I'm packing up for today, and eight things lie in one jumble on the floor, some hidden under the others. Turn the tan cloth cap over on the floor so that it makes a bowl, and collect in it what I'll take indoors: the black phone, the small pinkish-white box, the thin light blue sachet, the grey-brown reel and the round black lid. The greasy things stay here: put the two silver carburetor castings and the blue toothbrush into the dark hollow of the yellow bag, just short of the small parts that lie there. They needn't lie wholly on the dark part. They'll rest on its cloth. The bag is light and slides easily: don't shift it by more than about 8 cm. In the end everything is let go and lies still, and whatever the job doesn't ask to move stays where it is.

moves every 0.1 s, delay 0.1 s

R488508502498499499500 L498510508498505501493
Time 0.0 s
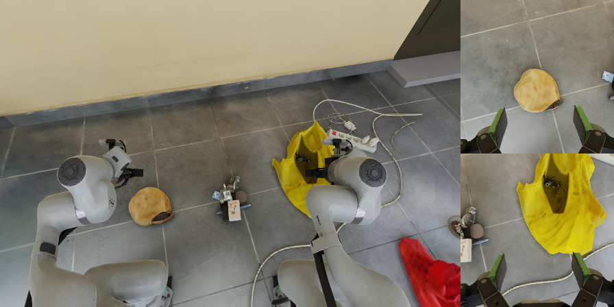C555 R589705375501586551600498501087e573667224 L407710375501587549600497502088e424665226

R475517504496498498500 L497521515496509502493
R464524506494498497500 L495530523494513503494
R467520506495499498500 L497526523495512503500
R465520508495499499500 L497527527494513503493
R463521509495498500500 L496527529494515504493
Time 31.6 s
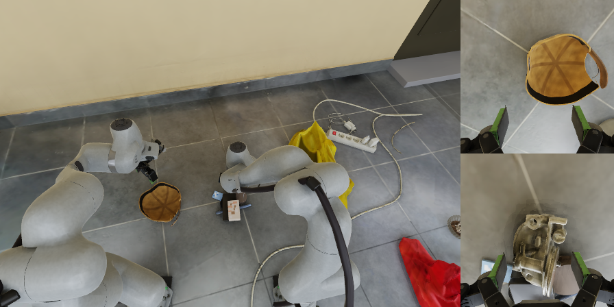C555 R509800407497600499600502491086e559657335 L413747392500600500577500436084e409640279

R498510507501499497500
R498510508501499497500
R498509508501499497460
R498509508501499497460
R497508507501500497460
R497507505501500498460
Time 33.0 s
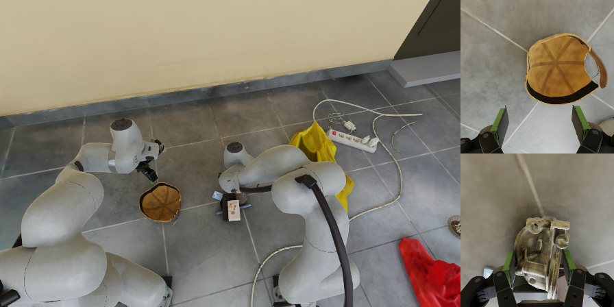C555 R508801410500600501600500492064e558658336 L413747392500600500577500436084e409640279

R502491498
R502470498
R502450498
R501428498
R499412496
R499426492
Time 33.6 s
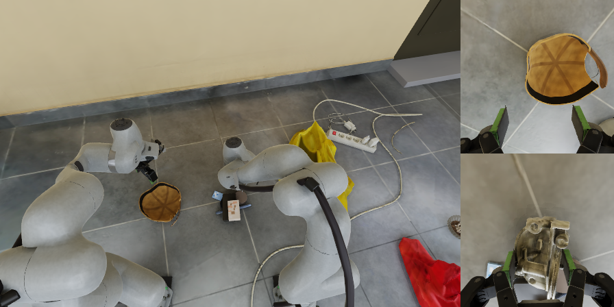C555 R508790412503600500600498491062e558656332 L413747392500600500577500436084e409640279

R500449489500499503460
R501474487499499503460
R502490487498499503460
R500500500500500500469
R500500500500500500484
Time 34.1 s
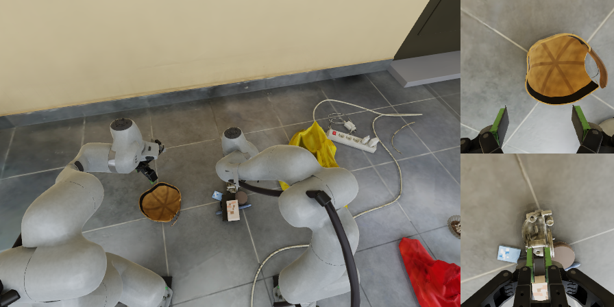C555 R508779412503600502600497491004e560650325 L413747392500600500577500436084e409640279

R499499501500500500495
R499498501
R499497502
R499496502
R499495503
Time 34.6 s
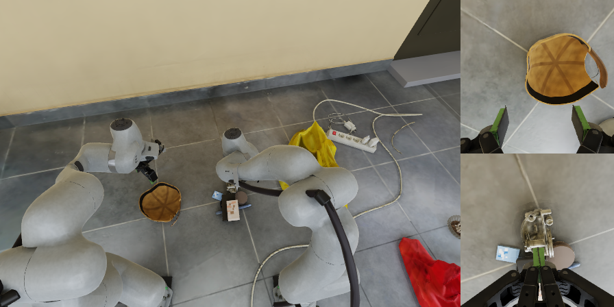C555 R508780411503600501600497491000e559651325 L413747392500600500577500436084e409640279

R499495503
R498497501501499499515
R497498498500497497515
R497500496500496496530
R497502495499495495518
R496503495499495494530
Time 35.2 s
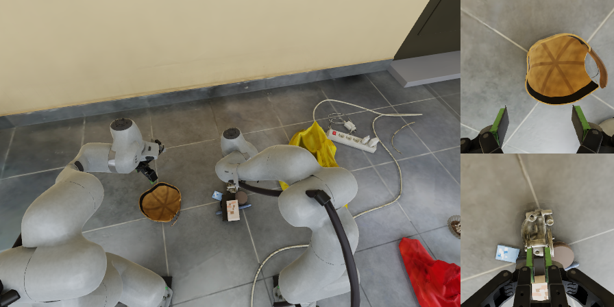C555 R508779411505600502600495494028e559651326 L413747392500600500577500436084e409640279

R495503495499495494518
R494504495499495494530
R495504496499495494517
R496504496500495494530
R496504497500495494517
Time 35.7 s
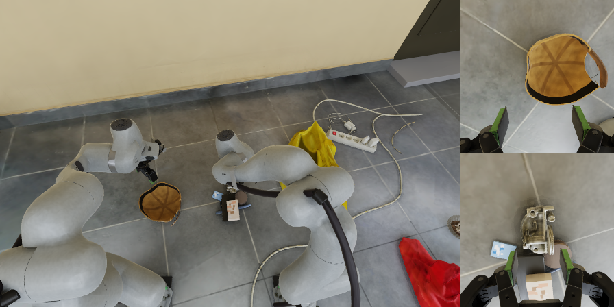C555 R507781409511599501599489501062e558652326 L413747392500600500577500436084e409640279

R497508496500496494525
R497512496499497495513
R500524497500498496510
R504535500500499497500
R506543502
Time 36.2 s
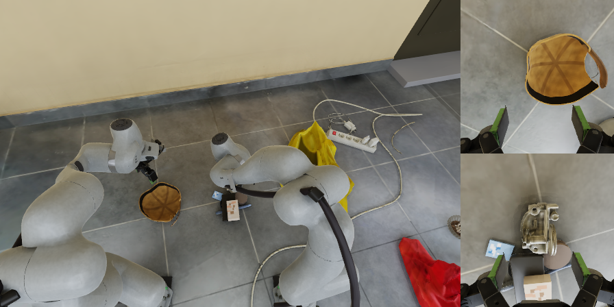C555 R507785407516599501599484505087e556654329 L413747392500600500577500436084e409640279

R506548503
R505539503
R503529502
R500516502
R499506502
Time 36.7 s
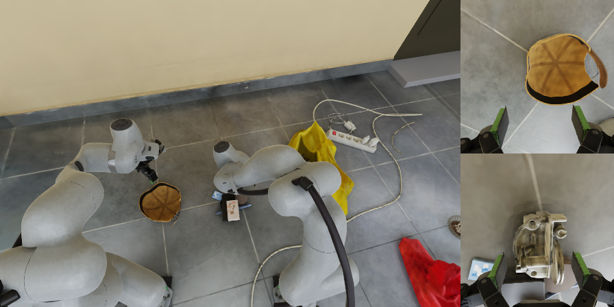C555 R509800408517599499598483505087e554659335 L413747392500600500577500436084e409640279

R498502502
R498500502
R499502502
R499503502
R499503502
R499503502
R499503502
R499503502
R499502501502499500460
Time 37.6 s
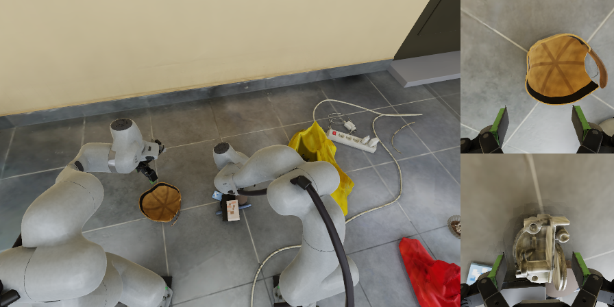C555 R509800408517599501598483505087e554660336 L413747392500600500577500436084e409640279

R499502500501500500460
R500501499500500500460
R502500499500500500460
R502500499500500500460
R502500499500500500460
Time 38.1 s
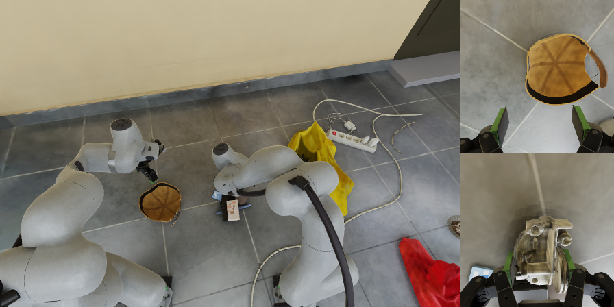C555 R509801408517599501598483505063e553660336 L413747392500600500577500436084e409640279

R502500499500500500460
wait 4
R501493499
R501486499
R501467499
R501448498
R502429497
R500417494
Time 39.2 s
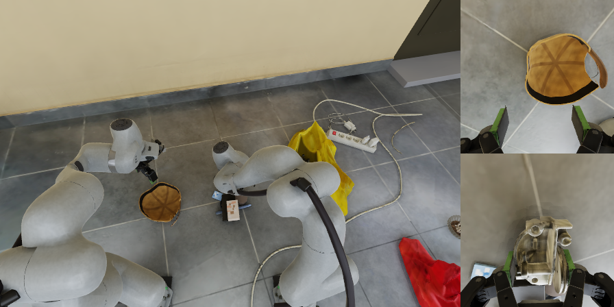C555 R509794410518598504598482504063e554657333 L413747392500600500577500436084e409640279

R499434491497499501490
R498457490497499502490
R497480490496499502490
R497494490495500503490
R496498491495500503490
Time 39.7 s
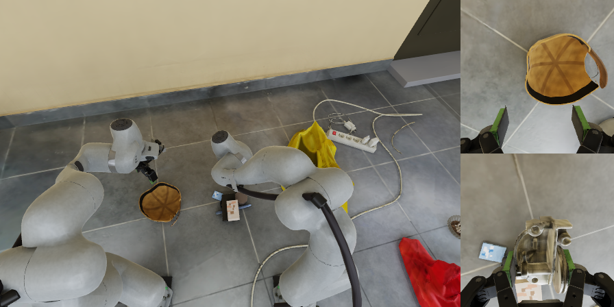C555 R510778410520598505598480504063e557651324 L413747392500600500577500436084e409640279

R495496493495500503490
R495495495496500502490
R496494497
R497494500
R498495502
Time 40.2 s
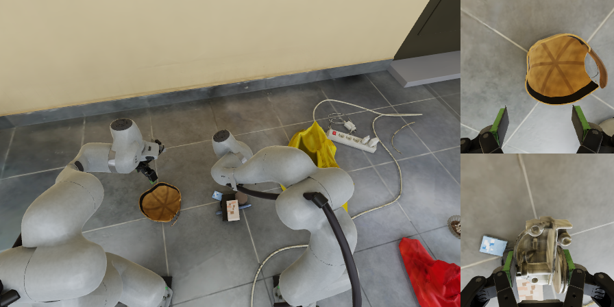C555 R509778408517598501598483505063e557651324 L413747392500600500577500436084e409640279

R499497502
hold
hold
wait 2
R513492501501499500490
R525483502501498500490
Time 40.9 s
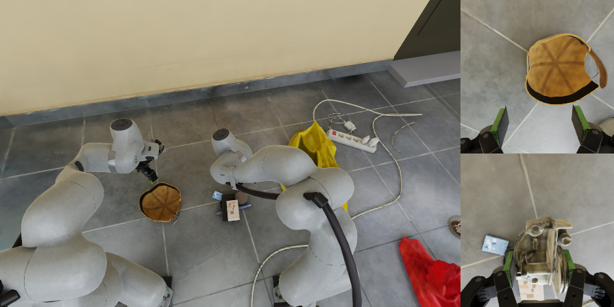C555 R509777408517599501598483505063e558650323 L413747392500600500577500436084e409640279

R535477502501497500490
R545481501501496500490
R550487499501495500490
R553495498500495500490
R541500497501496500490
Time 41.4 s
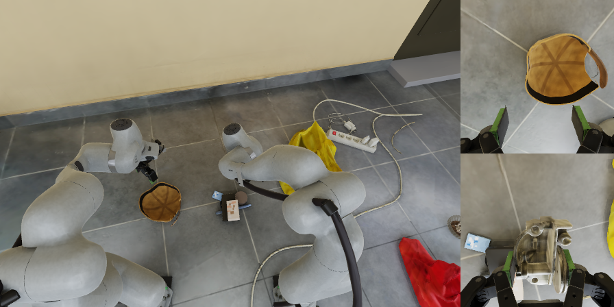C555 R524770411518598501598482511063e562647319 L413747392500600500577500436084e409640279

R539502499502496501490
R539502500502496501490
R544502501502495501490
R537501501502496501490
R538500502502496501490 L514502497500497499500
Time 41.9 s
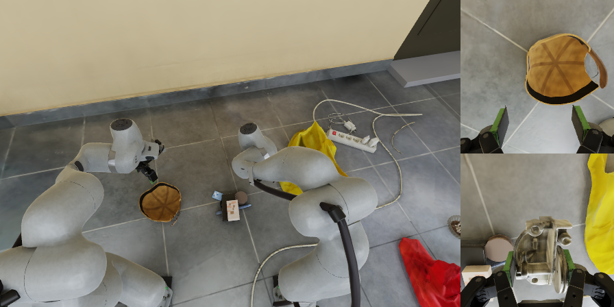C555 R539771411518598501597482516063e566645316 L413747392500600500577500436084e409640279

R540500501502496501490 L527505494499493499500
R544500502503495501490 L539507491499490498500
R536501501503496501490 L536508491499492498500
R538501501503496501490 L537510489499491498500
R539500501502495501490 L537511489499490498500
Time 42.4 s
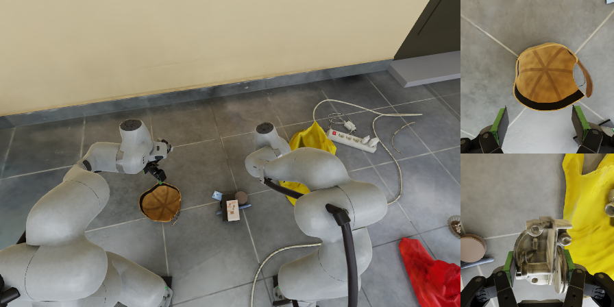C555 R554771413517598502596483520063e569644313 L424747391501600498582498443084e410640280

R544500502502494501490 L540513488499489497500
R537500502503495501490 L533511491500491498500
R538500502503496501490 L534512492500491498500
R539500502503496500490 L536513493501489498500
R543500502502495500490 L541515493501488497500
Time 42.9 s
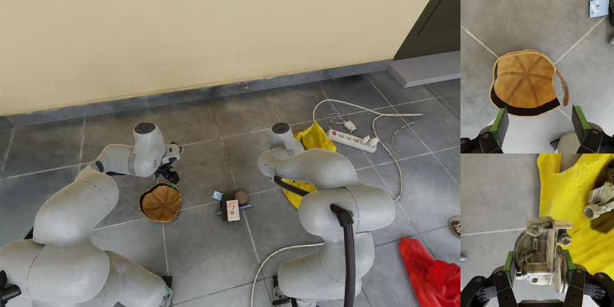C555 R569771414517599503595483525063e572643312 L437749387504600496589495454084e411640280

R535500502502496500490 L534514495501491498500
R537500503503495500490 L535515494501491498500
R539500503503495500490 L536516495501489498500
R544501503503494500490 L541518495501488497500
R537501502502495500490 L533517497501490498500
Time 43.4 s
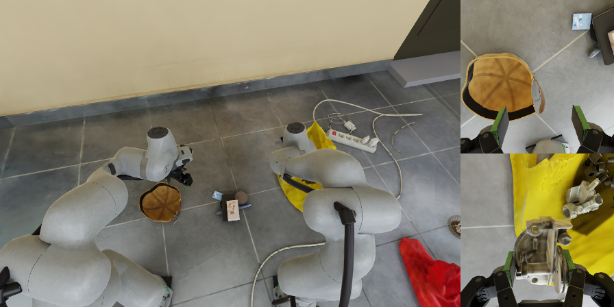C555 R584771415517599504594483530063e574643312 L451751383507600496594492466084e412640280

R538501503502495500490 L534518497500490498495
R538501504502495500490 L535519498500489498495
R542502506503495501490 L541520497500488498495
R535502506503496501490 L533519499500491499500
R537505507502496500490 L535520498500490499500
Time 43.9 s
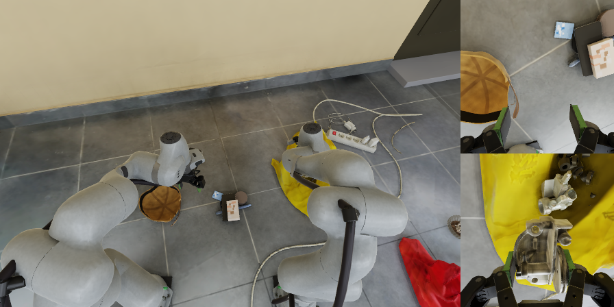C555 R599770415516599505592483536063e577643312 L465753380510599496597490478079e415639282

R539509508502495500490 L536520498500489498500
R543512510502494500490 L541520498500488498500
R535512511502495500490 L533519499500490498500
R529518511501496500490 L536520499500490498500
R522524512 L538521499500488498500
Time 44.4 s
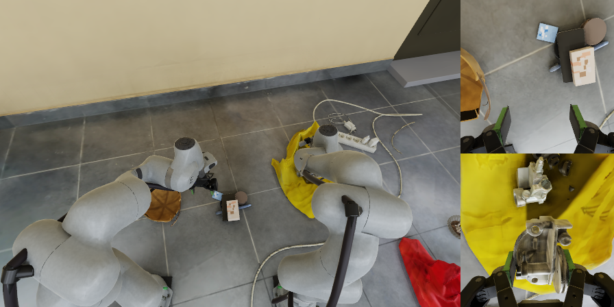C555 R613771415516599506590483540063e580644314 L478756377512599497599487490079e418639285

R519528512 L543522499499487498500
R515533511 L546527498499488498495
R511536510 L547531499499490498495
R508537510 L546534501500491499500
R505535509 L541537502500494499500
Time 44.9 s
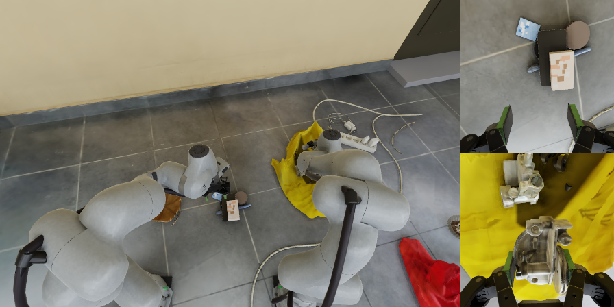C555 R617781416515599506590484541063e583647320 L493761373515599497599485504074e424639290

R505531509 L535537503500496500500
R505526508 L529535504
R505521508 L523531505
R505518508 L520526506
R505515507 L517523506
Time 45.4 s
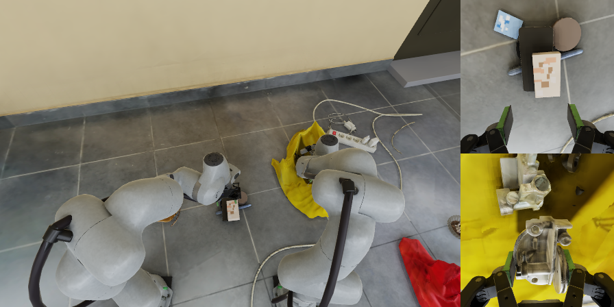C555 R617789416514599506590485542063e584650326 L503770372514599497599486506074e431640297

R505512507 L512518506
R505512507 L508515505
R504513507 L505512505
R504514506 L504511505
R504515506 L504510505
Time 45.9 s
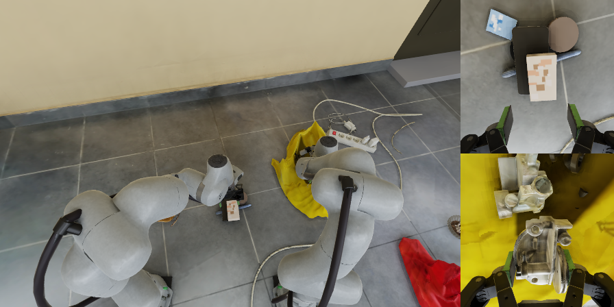C555 R617792417514599506590485542063e585651328 L505772372514599497599486506074e433641299

R504515506 L504510505
R504515506 L503510505
R504512506 L502509503
R504509506502500498490 L501505503
R504507506502500498514 L500501502
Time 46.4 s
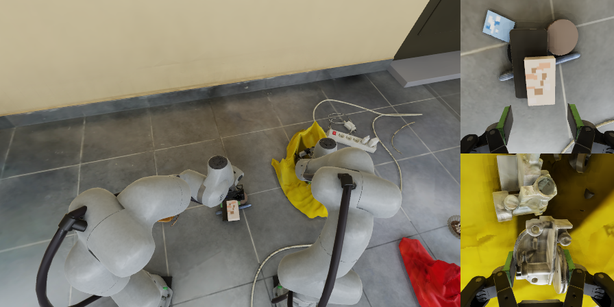C555 R617795417513599506589485542063e585653329 L506775372515599498599485507074e435641301

R504506506502500498514 L499498502
R504505506502500498514 L498497501
R504506505502500498509 L498497500
R504506504 L498498499
R503506503 L498498499
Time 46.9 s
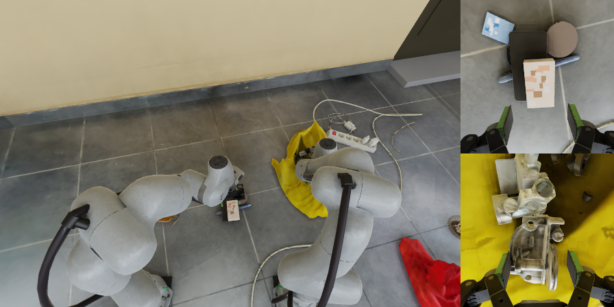C555 R617795418514599508590484542076e585653330 L506775373515599498599485508074e435642301

R502504502 L499498498
R501502501 L499498498
L499498498
L498498498
R500498500 L498498499
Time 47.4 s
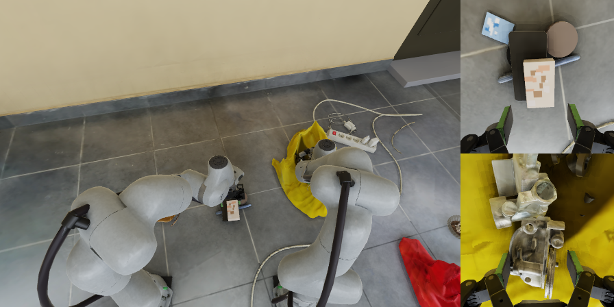C555 R618796418515598508589483542076e586654331 L506775373515599498599485508074e435642301

L498498499
L498498499
L498498499
L498498499
L498498498
L498499498
L498500498
L498500499
L498501499
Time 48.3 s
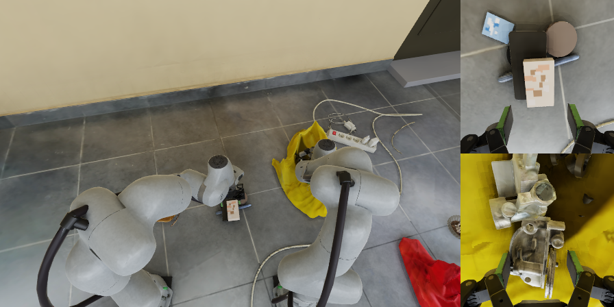C555 R618796418515598508589483542076e585654331 L506774373515599498599485507074e435642301

L498501499
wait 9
R500500498
R499500498
R500500498
R500500498
hold
hold
R499495499499500500506 L504512501500500501500
R500489499500500500506 L507523501500500503500
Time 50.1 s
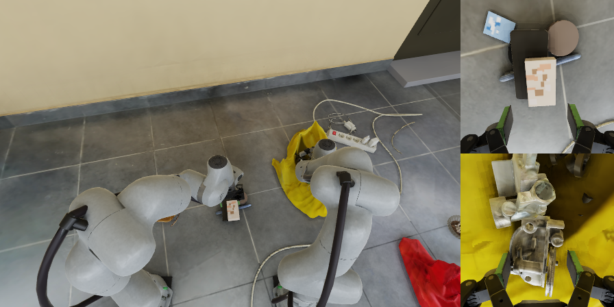C555 R618796418515599508589483542076e585653330 L505775373515599498599485507074e435642301

R500474500500500500506 L508531501500500503500
R499461500 L510538502
R498459500 L511539503
R497454500499499504500 L512540503
R495454500497499507500 L512539504
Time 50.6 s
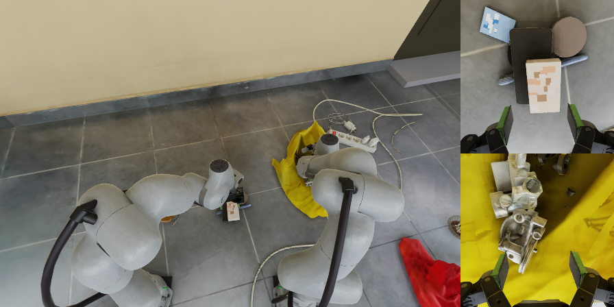C555 R620784418517598507589482541082e584649324 L505783372513599497599487507074e439643305

R493458500497499510500 L513536504
R494457504496499512500 L513530504
R494456506496499514500 L513525504
R494460508496499514500 L513520504
R494473511499499511500 L513517504
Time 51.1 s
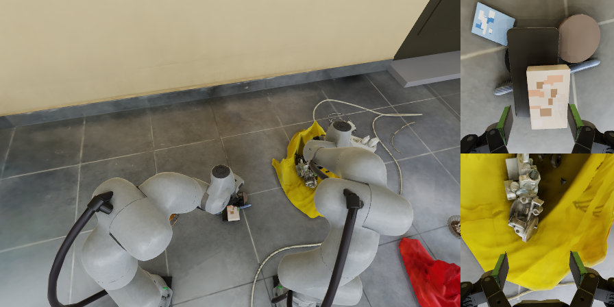C555 R619767415506600500591494541082e583645316 L506791372512599498599488507074e443646310

R494487512500498507500 L514515504
R492499511501498505500 L514513504
R491504510501499505500 L514513504
R492504510501499505500 L514513505
R493504510501499505500 L513514505
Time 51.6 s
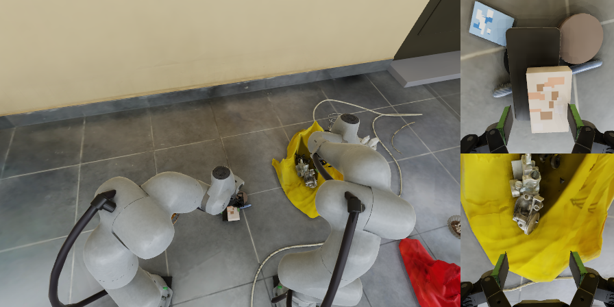C555 R619762416503600500591497542082e583645314 L506792372512599498599488507074e444646311

R495504509501499504500 L513514504
R498504508 L513514504
R500503506 L513513504
R501502504 L513512504
R501501502 L514511504500499499460
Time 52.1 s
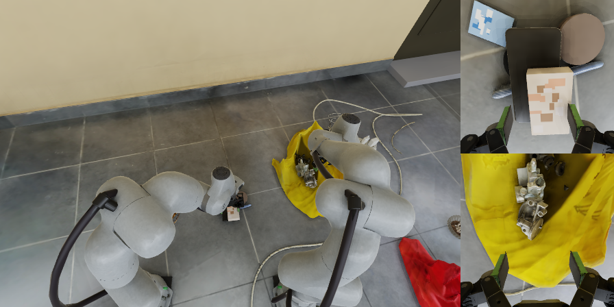C555 R618764418500600501591500543082e583645315 L506793372512599498599488507074e445647311

L514511504500499499460
L512511504500499500460
R499499499 L507510502500500500460
R499499499 L502508501499499501460
R499499499 L498505501500499501466
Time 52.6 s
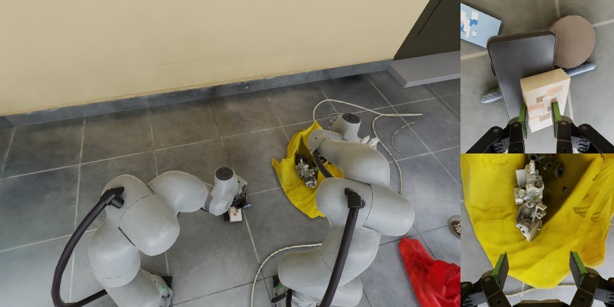C555 R618764418500600501591500543082e584645316 L511794373514599499599487506027e447648313

R499499499 L494507500499499501473
R499499499 L492508498499498502487
R499499499 L490510496498499502500
R499499499 L490510497498499502500
R500499499 L490510497498499502500
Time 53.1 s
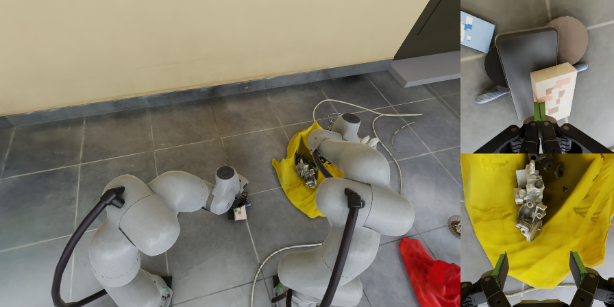C555 R618764418500600501590500543082e584645316 L512793374514599499599486506000e446648312

R500499499 L490510497
R500499499 L490510497
R500499499 L490510497
R500499499 L490510497
R500499499 L490505497
L490499497
L490486497
L490476497
L490472497
L489466496
L489464495
L488464494
L487467494
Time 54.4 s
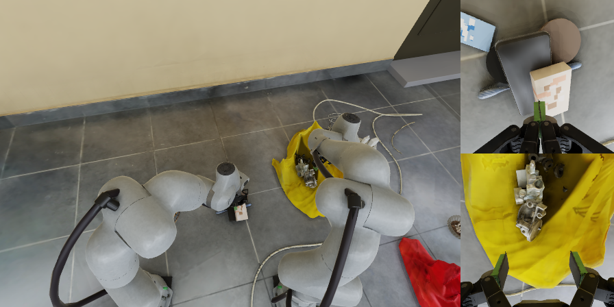C555 R618763418500600501590500543082e583645316 L512787374515599498599485506000e444646310

L487471495500499503500
L486474495501499503500
L486476495501499503500
L486477495500499503500
L486477494500499503500
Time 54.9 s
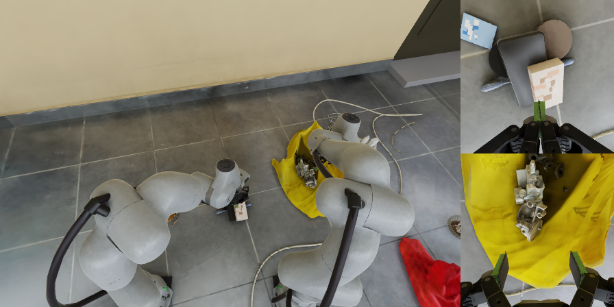C555 R618764418500600500590500543082e583645316 L513782374515599498599485507000e442645308

L486480494500499503500
L486482495500499503500
L486485495500499503500
L486486495500499504500
L486487495500499504500
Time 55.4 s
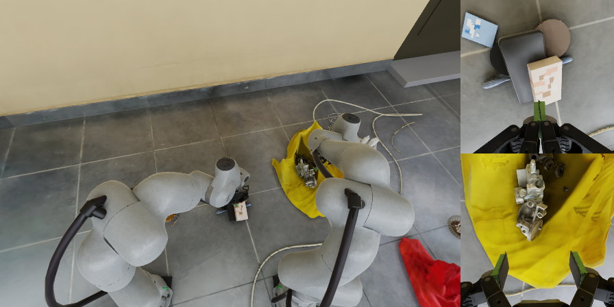C555 R618764418500600500590500543082e583645316 L513780374515599498599485507000e440644306

L486486495501499503500
L489487496
L491489496
L493494495
L495499496
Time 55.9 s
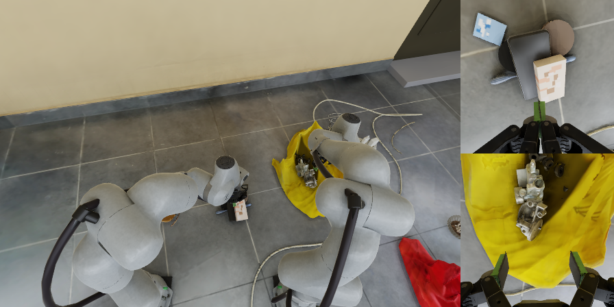C555 R618764418500600500591500543082e583645316 L510776373513599498599487508000e438643304

L498502497
L500503500
L502503502
L503502503
L503502503
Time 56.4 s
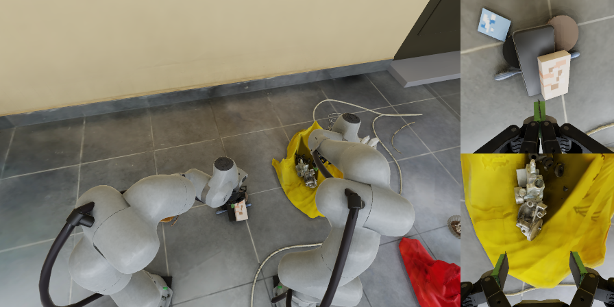C555 R618764418500600500591500542082e583645316 L508776372513599498599488507000e437642302

L503502504
L503502504
L503502504
L503502503
L502502502
L502503502
L502503502
L501503501
L501502501
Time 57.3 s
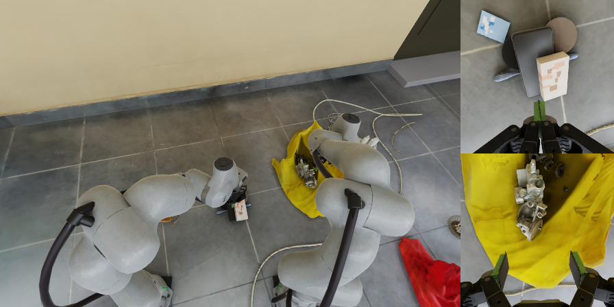C555 R618764418500600500590500543082e583645316 L509776373513599499599487508000e437642303

L502501501
L502500501
L502499501
hold
hold
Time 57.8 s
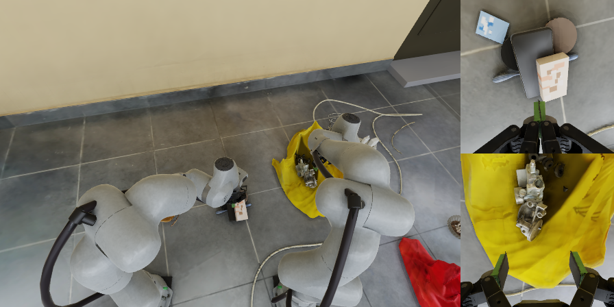C555 R618763418500600501590500543082e583645316 L509777373513599499599487507000e438643303

hold
hold
hold
L504502499502499504515
L509505498504498508515
L514507497506497511529
